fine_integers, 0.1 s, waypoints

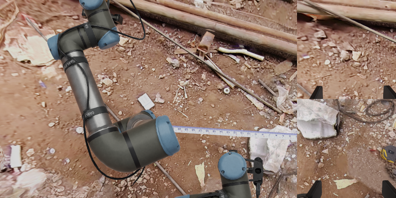R 308 -93 314, 19 -16 -97, -62 -78 0, 87. L 239 661 321, 18 19 -96, 73 -69 0, 88. Camera 9 -2 1608, 15 23 -96, 84 -55 0
30844,-9268,31362,28657,-9971,3627,8739,23858,66135,32125,-27665,-11872,-3680,8757

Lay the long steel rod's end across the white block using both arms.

25795,-1087,26278,27371,-13562,2311,6711,16792,77267,26993,-25763,-16066,-2282,6707
